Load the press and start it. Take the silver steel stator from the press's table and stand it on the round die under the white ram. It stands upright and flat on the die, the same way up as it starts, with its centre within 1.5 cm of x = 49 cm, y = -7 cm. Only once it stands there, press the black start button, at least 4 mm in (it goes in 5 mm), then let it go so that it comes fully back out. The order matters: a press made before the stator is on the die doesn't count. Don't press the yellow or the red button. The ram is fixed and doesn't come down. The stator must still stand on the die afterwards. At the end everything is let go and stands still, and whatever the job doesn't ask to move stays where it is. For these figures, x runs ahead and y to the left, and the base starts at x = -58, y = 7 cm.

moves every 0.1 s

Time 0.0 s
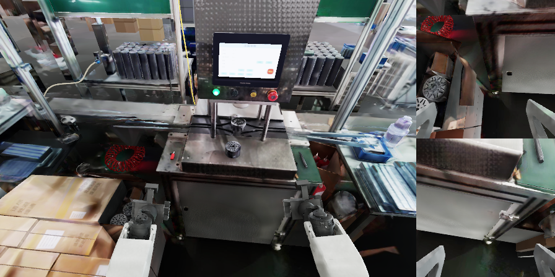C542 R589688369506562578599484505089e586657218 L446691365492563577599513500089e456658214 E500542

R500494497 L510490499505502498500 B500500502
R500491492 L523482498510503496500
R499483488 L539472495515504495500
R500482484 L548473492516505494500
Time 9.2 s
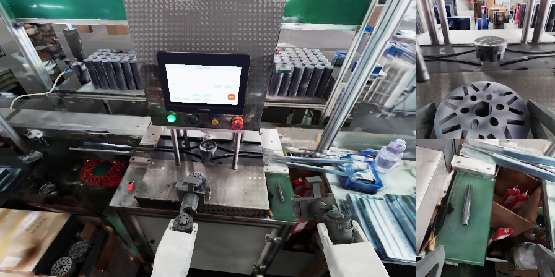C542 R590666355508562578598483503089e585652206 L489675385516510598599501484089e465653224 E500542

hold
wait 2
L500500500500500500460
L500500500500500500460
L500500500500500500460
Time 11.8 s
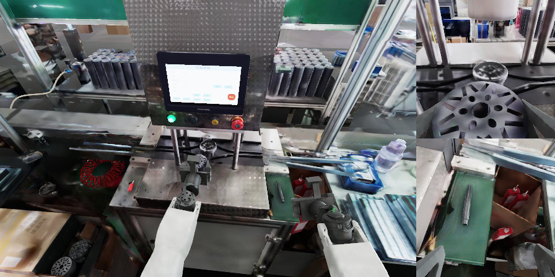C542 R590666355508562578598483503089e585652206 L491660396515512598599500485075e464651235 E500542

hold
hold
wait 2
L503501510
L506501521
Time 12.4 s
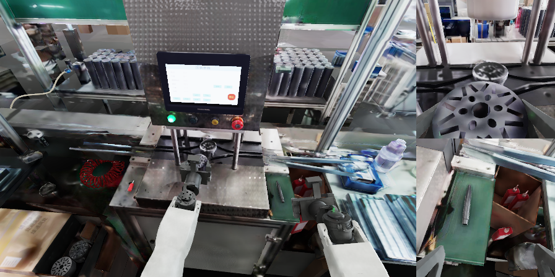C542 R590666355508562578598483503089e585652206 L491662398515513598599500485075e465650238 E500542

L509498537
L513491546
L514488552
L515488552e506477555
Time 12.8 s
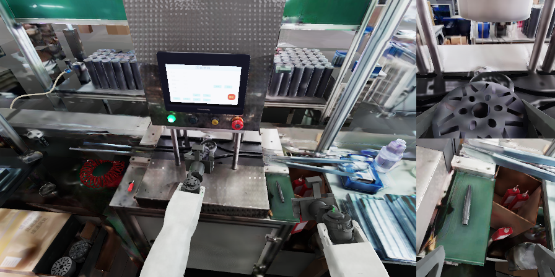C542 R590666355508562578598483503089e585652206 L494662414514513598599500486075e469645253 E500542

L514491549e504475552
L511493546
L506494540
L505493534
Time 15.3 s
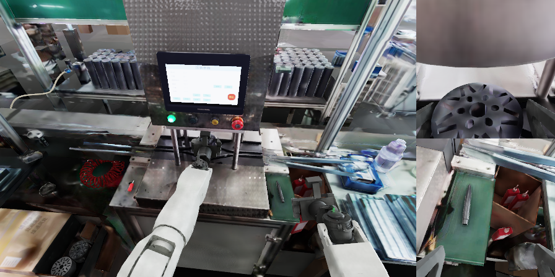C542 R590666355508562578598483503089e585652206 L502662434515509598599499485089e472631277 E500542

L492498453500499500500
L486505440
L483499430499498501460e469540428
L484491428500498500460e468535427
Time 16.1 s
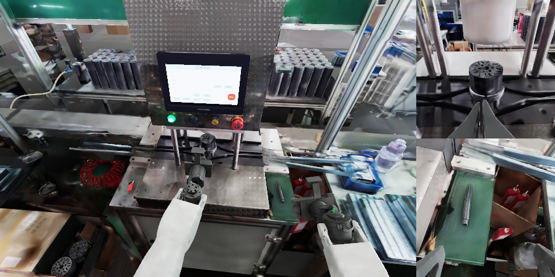C542 R590666355508562578598483503089e585652206 L494651398512511599599500488002e458650240 E500542

L482446468
L486439482
L489432491501498500500
L493438500
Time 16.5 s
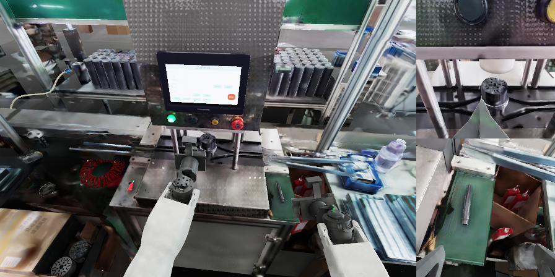C542 R590666355508562578598483503089e585652206 L488629390509512599600501490000e453651236 E500542

L497442504
L498453506
L497465505501499499500
L499481502e508499507
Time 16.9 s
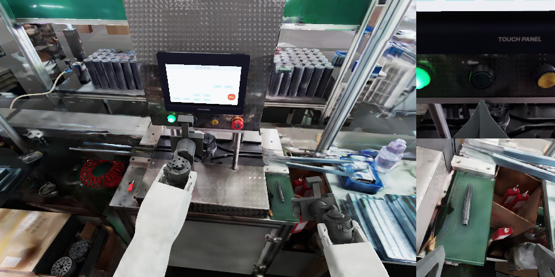C542 R590666355508562578598483503089e585652206 L486612392509510599600501491000e454649242 E500542

L501493501
L502500500
hold
hold
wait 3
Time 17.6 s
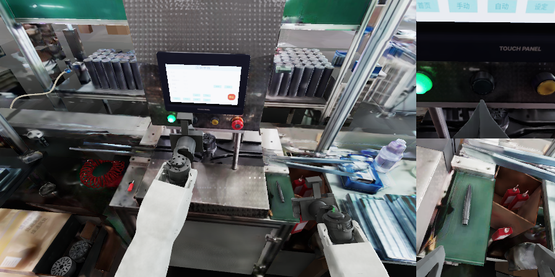C542 R590666355508562578598483503089e585652206 L486611392508510599600500492000e455649242 E500542

hold
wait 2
L501500506
L501500513
L501499517
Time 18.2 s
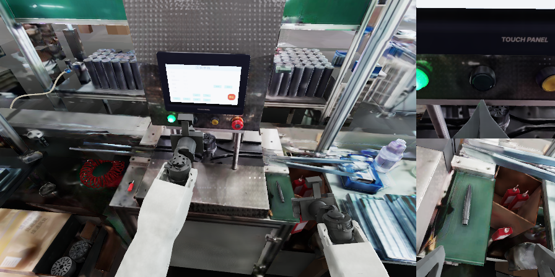C542 R590666355508562578598483503089e585652206 L486614395508512599600500492000e456649244 E500542

L501493517
L501493514
L502494513
L501497511
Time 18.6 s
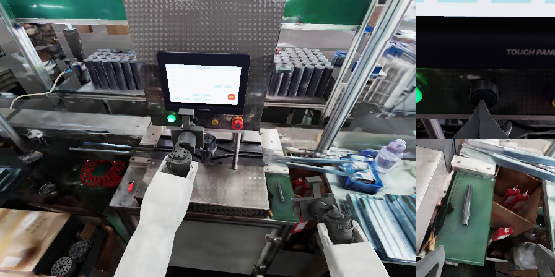C542 R590666355508562578598483503089e585652206 L486613400508511599600500492000e456647248 E500542

L501497510
L501496506
L501496503
L500496502
L500496502
L500496502
L501496502
L500496502
L500496502
L500496502
L500496502
L500497502
L501496502
L501496502
L499496490
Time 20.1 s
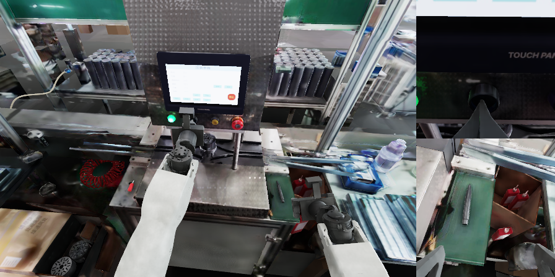C542 R590666355508562578598483503089e585652206 L487613401508511599600500492000e457647250 E500542

L498496478
L497497465501500500540
L496503458500500500540
L495506463499499501540
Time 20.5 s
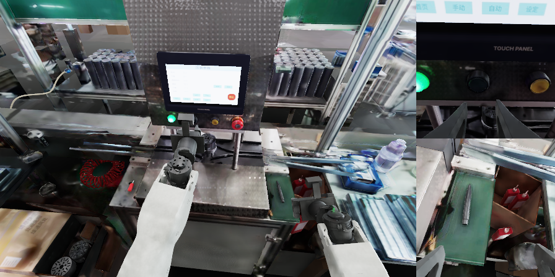C542 R590666355508562578598483503089e585652206 L487611389509510599600499491035e456650240 E500542

L495505471499500501540
L497502485500500500540
L498500494500500500534
L499499499500500500517
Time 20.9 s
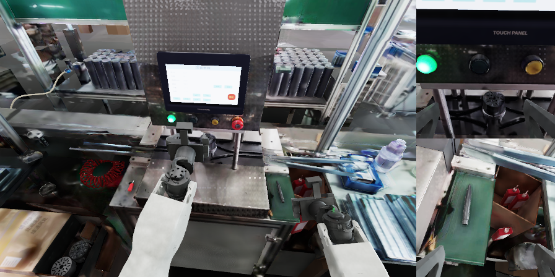C542 R590666355508562578598483503089e585652206 L487613383509511599600499491086e454651234 E500542

L499499499500500500506
L499498500
L499498500
hold
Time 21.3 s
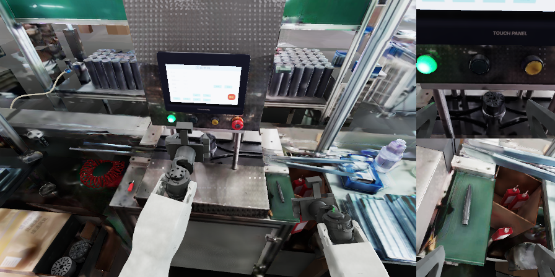C542 R590666355508562578598483503089e585652206 L487612383509511599600499491088e454651234 E500542

hold
hold
hold
hold
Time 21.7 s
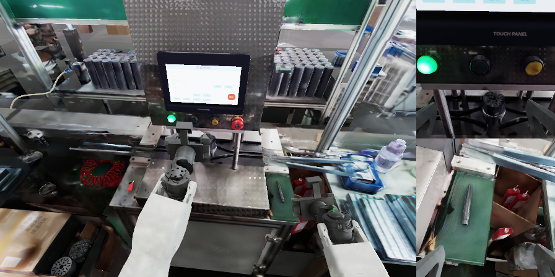C542 R590666355508562578598483503089e585652206 L487612383509511599600499491088e454651234 E500542

hold
hold
hold
hold
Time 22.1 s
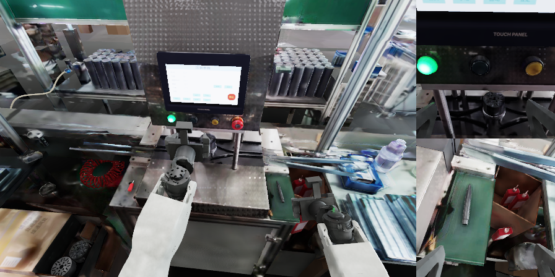C542 R590666355508562578598483503089e585652206 L487612383509511599600499491088e454651234 E500542

done
